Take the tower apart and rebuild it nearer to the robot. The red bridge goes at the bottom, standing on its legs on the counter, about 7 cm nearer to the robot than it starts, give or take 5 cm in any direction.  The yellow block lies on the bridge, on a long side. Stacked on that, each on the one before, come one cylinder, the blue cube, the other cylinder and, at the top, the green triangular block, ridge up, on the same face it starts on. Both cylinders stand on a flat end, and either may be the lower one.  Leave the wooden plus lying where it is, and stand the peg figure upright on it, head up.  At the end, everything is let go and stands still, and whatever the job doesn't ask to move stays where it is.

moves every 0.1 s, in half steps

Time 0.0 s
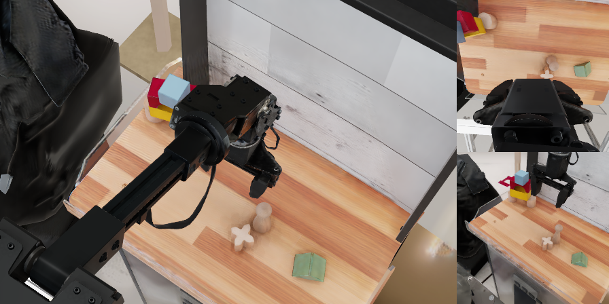C565 R503684329493600496413496550056

R495494514504500496500
R494490524509502493500
R483496543511500491500
R474504554511500489500
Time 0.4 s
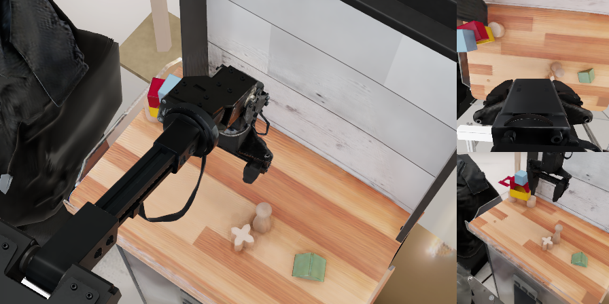C565 R501683335497600502413496549056

R463508565513498487500
R458506575517496485500
R456506579517496485500
R454504579517496485500
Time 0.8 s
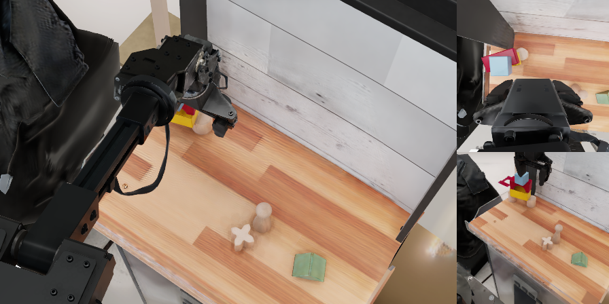C565 R492683350507599516412499548056

R458506569515496487500
R463506563515496487500
R474506546511498491500
R483508531506500494500
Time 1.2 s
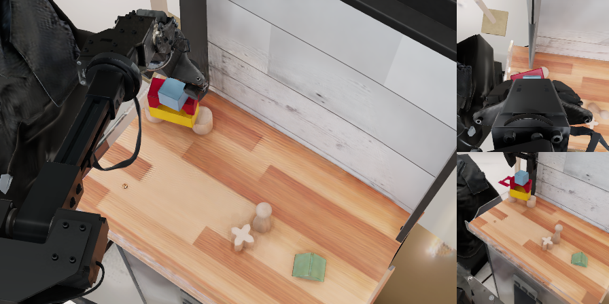C565 R485683361513596526411500546056

R495508516
R504506506
R506506500
R508504501
R508504501
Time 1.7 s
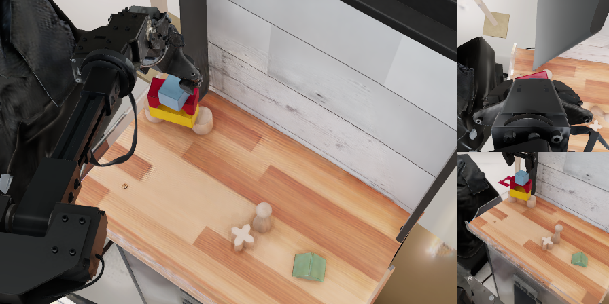C565 R484683362514595527411500545056

R506504500
R506502500
R504502500
hold
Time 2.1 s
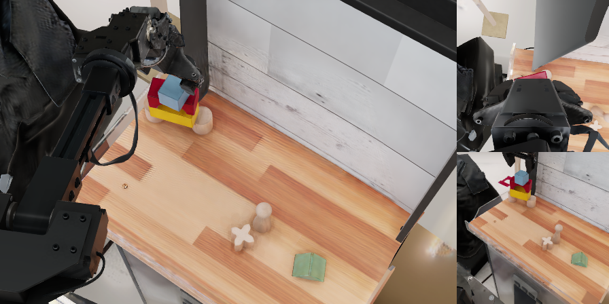C565 R485683362514595526411501546056

hold
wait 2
R507516493496502500500
R509532487494502502500
R507540489496504502500
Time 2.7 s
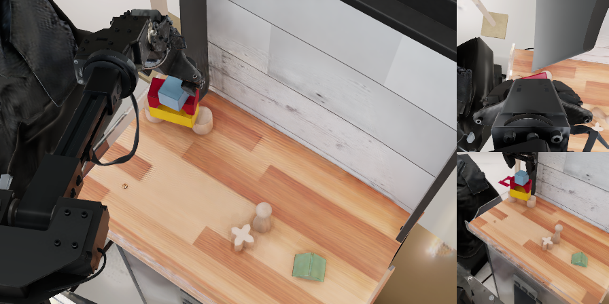C565 R485686362515595526411501546056

R505542490498506502500
R503534492
R503526492
R502516494496500502487
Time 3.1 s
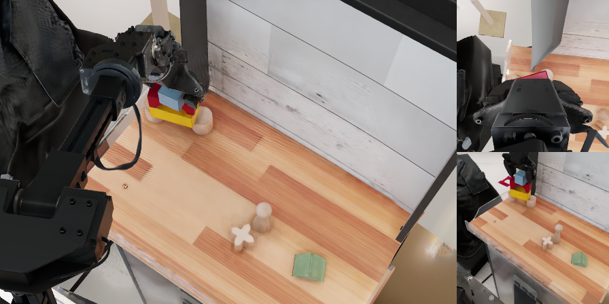C565 R485691362515595526412500548056

R502512494496500502487
R502508494498500502471
R500504496498500502477
R500502496500500500487
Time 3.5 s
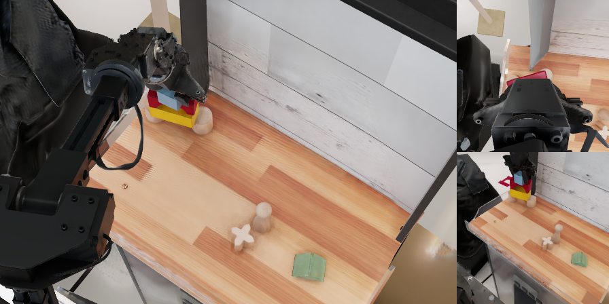C565 R486692362515596525412501548028

R500504494498502500494
R502480500502502502494
R502458506508502503494
R515462487502500500504
R525464468500496500500
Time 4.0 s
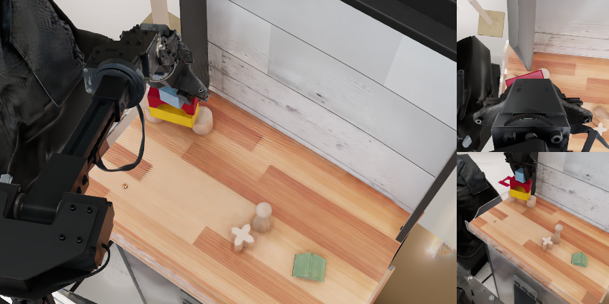C565 R487689360514596526412500548028

R542480457
R552494452502498498500
R558518446
R558530448502500500500
